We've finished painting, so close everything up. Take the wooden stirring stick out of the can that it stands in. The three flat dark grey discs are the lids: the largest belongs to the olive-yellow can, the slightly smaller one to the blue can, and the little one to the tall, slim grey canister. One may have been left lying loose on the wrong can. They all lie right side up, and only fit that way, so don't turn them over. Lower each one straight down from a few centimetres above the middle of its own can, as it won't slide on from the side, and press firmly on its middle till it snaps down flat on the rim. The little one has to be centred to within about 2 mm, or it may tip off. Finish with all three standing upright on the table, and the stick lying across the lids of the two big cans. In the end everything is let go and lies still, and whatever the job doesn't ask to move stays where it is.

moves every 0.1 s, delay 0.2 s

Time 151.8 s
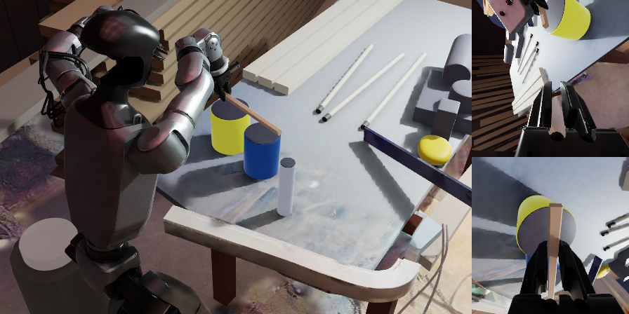C540 R494704544524596516574471561011e478658497 L452688575580559488440578480010e394670543

R506502500501501497490
R506502500
R506502500
R506502500
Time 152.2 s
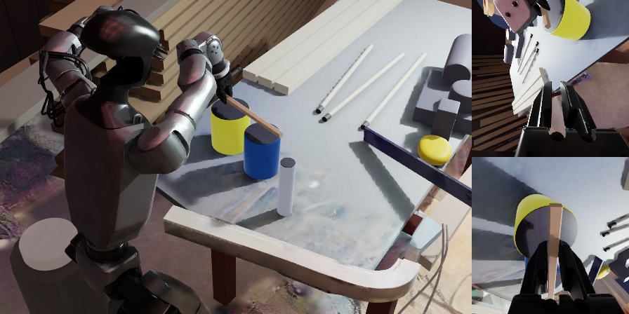C540 R495705544524596516574471561011e479659496 L452688575580559488440578480010e394670543

R506502500
R506501500
R505501500
R505501500
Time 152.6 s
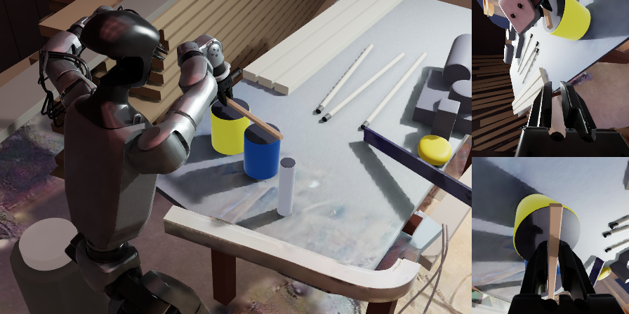C540 R495707544524596516574471561011e479660496 L452688575580559488440578480010e394670543

R505502500500501499490
R505502500
R505502501
R504502501
